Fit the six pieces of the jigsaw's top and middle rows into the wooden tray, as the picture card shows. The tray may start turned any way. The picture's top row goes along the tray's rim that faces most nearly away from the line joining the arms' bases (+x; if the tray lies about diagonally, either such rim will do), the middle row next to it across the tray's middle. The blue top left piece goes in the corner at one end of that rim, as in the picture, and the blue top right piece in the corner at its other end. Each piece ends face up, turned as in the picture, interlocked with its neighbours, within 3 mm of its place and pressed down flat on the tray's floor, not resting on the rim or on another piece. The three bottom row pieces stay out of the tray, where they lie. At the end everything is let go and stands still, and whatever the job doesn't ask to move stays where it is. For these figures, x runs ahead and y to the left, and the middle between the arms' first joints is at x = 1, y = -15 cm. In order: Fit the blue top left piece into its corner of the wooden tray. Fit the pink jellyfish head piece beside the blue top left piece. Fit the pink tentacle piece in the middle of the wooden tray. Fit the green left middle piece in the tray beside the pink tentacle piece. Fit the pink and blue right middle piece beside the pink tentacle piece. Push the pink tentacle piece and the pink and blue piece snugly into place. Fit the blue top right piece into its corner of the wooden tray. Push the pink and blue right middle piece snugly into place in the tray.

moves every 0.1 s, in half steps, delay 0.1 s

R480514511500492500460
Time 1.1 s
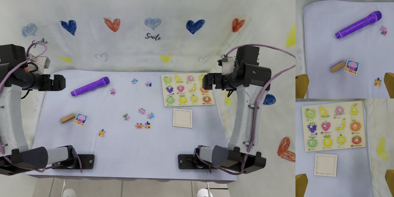C562 R577656350499589546600500502094 L401655347500589546600500501094

R459526523498484499460
R440540532498480499479
R435546537498482499500
R439546541500488500500
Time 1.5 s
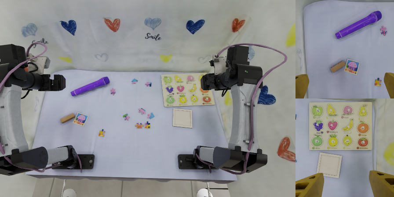C562 R568661353494589545599500514055 L401655347500589546600500501094

R440546544500490500500
R441544547501490498500
R441544547501490498500
R439546546501490498500
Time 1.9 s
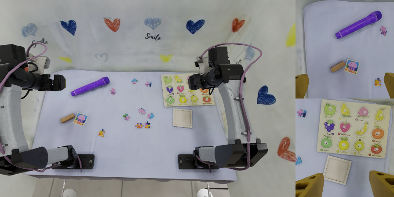C562 R556668359489590542597501523055 L401655347500589546600500501094

R439546546503490499500
R437546545503490499500
R437546545503490499500
R436546547503490499500
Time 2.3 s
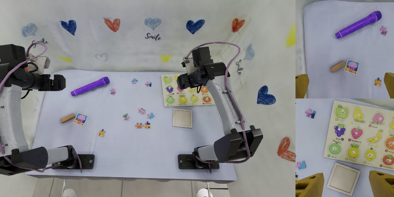C562 R545676365486590541595501531055 L401655347500589546600500501094

R437546545501488498500
R436548544501488498500
R436548544501488498500
R434544543503488499500
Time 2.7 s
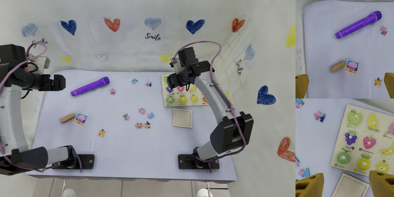C562 R534684371483591538592500539055 L401655347500589546600500501094

R433542545503488499500
R432538546504488500500
R432534551504486500500
R431530553506486501500
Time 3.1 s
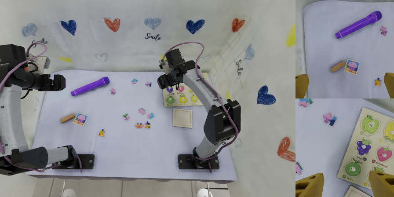C562 R524693376481592535589501546055 L401655347500589546600500501094

R429532552506486501500
R429534547504484500500
R428536546504482500500
R426536545504482500500
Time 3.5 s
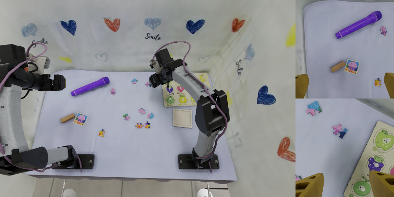C562 R513700382479592534585500552055 L401655347500589546600500501094

R427536543503482499500
R425538542503480499500
R425540542502480501500
R427542539500480500500
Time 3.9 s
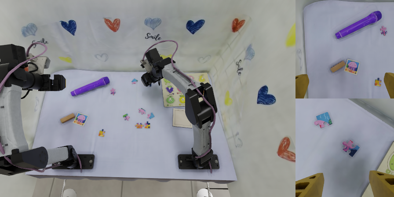C562 R502706389477591533580499559055 L401655347500589546600500501094

R426544536500480500500
R425544535500480500500
R429546528498480499500
R453534514497484498500
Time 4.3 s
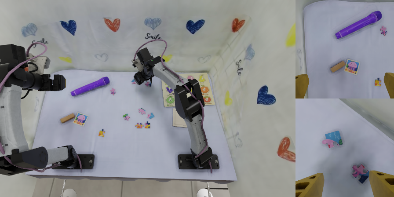C562 R490713396473591533575498566055 L401655347500589546600500501094

R463534509495484497500
R469532505495484497500
R466532511495484497500
R468538503492484498500
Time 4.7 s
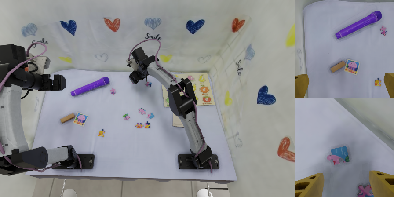C562 R485716400471590532571498570055 L401655347500589546600500501094

R478534494492488498500
R484532488492488498500
R487528490493488496500
R485528494495488497500
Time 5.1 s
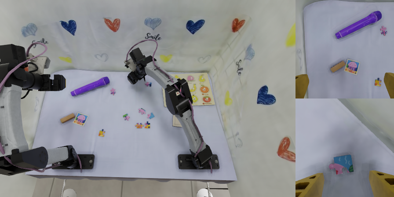C562 R482719401471591529568498573055 L401655347500589546600500501094

R485532494495488497500
R487534490493486496500
R486532492495486497500
R488526493494488499500
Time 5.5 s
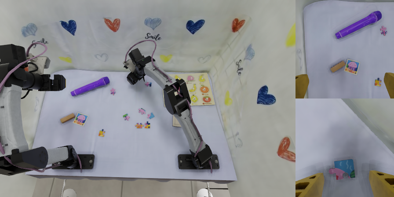C562 R481722402470591528565498576055 L401655347500589546600500501094

R492522491494492499500
R492516491496494500500
R494516490496494500500
R494516490494494499500
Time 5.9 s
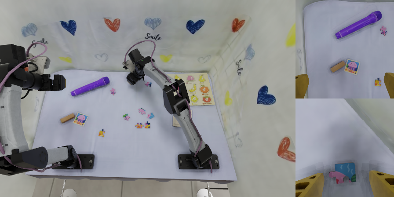C562 R480723402470591527564498577055 L401655347500589546600500501094

R494516490494496499500
R496514491497496498500
R499512490
R500506493
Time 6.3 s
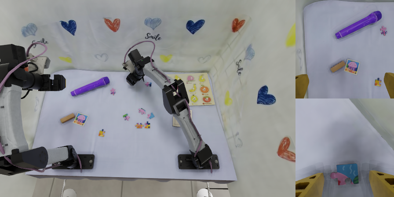C562 R479724401469592526562499578055 L401655347500589546600500501094

R503506495
R504504498
R503502499
hold
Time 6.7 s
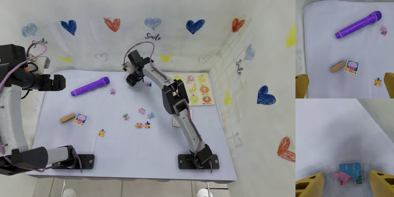C562 R480725400470592524562499579055 L401655347500589546600500501094

R501496503
R501496503
R501496503
R501496503
R501496503
R501496503
R501494503
R501494503
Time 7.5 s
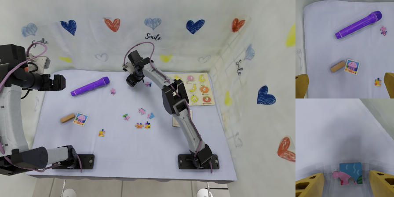C562 R480726400470592524562499579055 L401655347500589546600500501094

R499494502
R499500502500498500495
R501506503500494500495
R500506504
R499512502
R497518501
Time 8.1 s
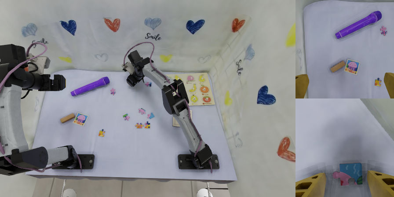C562 R479726400470592524560499580050 L401655347500589546600500501094

R496522500
R498522499
R498520499
R498518499
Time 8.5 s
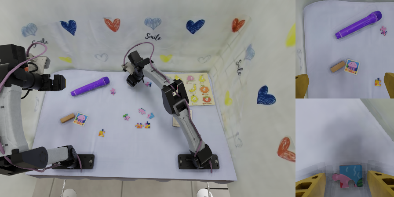C562 R479726400469592525559498580050 L401655347500589546600500501094

R499518497
R499518497
R499518497
R500518496
R499516497
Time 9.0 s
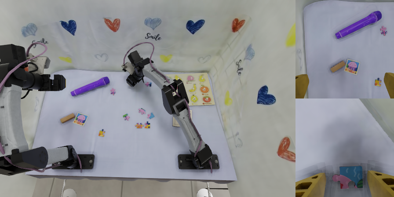C562 R479727400469592524559499581050 L401655347500589546600500501094

R501512498
R501506498
hold
hold
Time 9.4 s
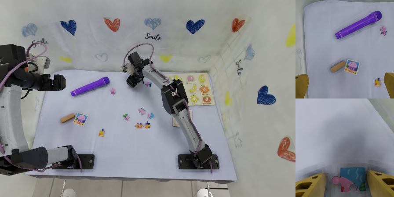C562 R479729400469592523559499581050 L401655347500589546600500501094

hold
R500498500500500500487
R500498500500500500487
R500498500500500500489
R500498500500500500495
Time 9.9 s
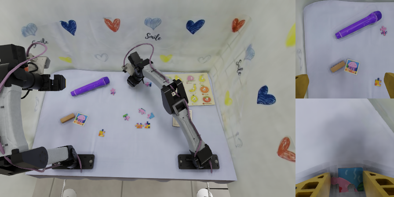C562 R479729400469592523559499581038 L401655347500589546600500501094

R500498500500500500495
R500498500500500500495
R500498500500500500506
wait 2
R500484500
R500470500
R510450490502494504500
R520434481503486506500
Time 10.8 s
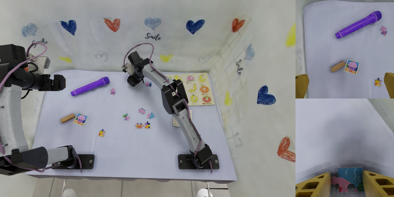C562 R479727400469592523558500581038 L401655347500589546600500501094

R542438462505484507500
R554424457510484510500
R560426456514484512500
R553430464519482515500
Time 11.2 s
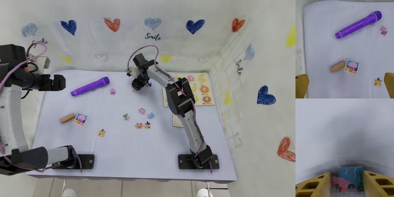C562 R489725389468594516553504585038 L401655347500589546600500501094

R549444463521482516500
R551456460519482515500
R529460477515486513500
R528458479517486514500
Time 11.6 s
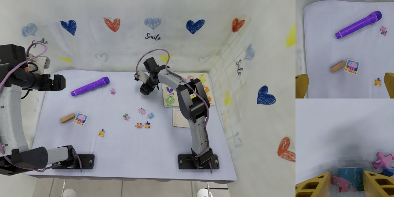C562 R499723380464592515546504589038 L401655347500589546600500501094

R534458473517484514500
R553464452514482512500
R537460471512486511500
R535460474514486512500
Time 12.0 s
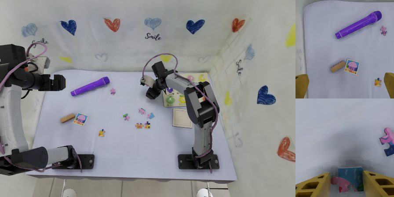C562 R507722373459590515541504591038 L401655347500589546600500501094

R536466465514484512500
R552472445510482510500
R538470462511488509500
R536468465512486511500
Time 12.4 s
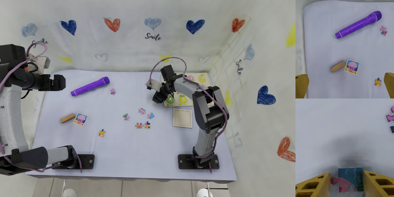C562 R515720367456589514536503593038 L401655347500589546600500501094

R540472458512484511500
R553478443507482511500
R540478458508486509500
R536478456508484509500
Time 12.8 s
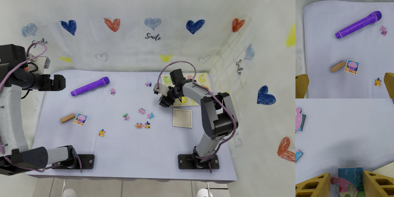C562 R523719361452587514531502595038 L401655347500589546600500501094

R541480448506482510500
R552484433504480509500
R540482449503486506500
R532486452502484508500
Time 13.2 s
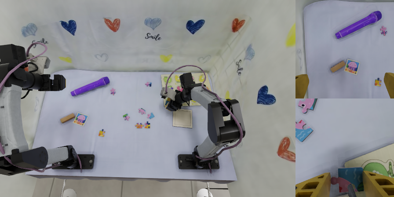C562 R532718354449585513526500597038 L401655347500589546600500501094

R528492456502482508500
R530496452501482510500
R529494457502486508500
R515490465502488508500
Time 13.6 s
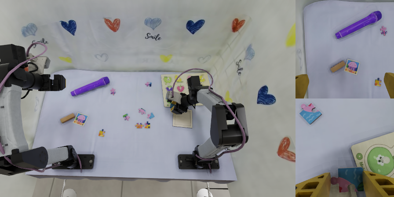C562 R537719350446584511519500598038 L401655347500589546600500501094

R509490473502486508500
R508494477500488507500
R510498478499490506500
R510502478498490508500
